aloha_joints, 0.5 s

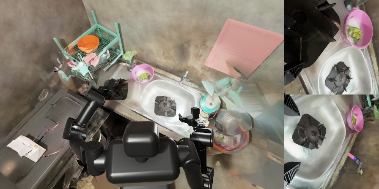R joints 26 -14 -29 -153 -6 71 40, 359 -332 271, 76 22 -61, 26 -97 -2, 94. L joints -44 42 -35 -106 21 71 -45, 541 166 267, 34 -51 -79, -81 -58 2, 56. Camera -116 -14 1444, 48 0 -88, -4 -100 -2
[-0.767, 0.734, -0.603, -1.855, 0.369, 1.239, -0.785, 0.59, 0.449, -0.247, -0.512, -2.672, -0.104, 1.247, 0.690, 1.00]

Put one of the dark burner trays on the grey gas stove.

[-0.819, 0.812, -0.552, -1.934, 0.406, 1.302, -0.848, 0.16, 0.449, -0.247, -0.512, -2.672, -0.104, 1.247, 0.690, 1.00]
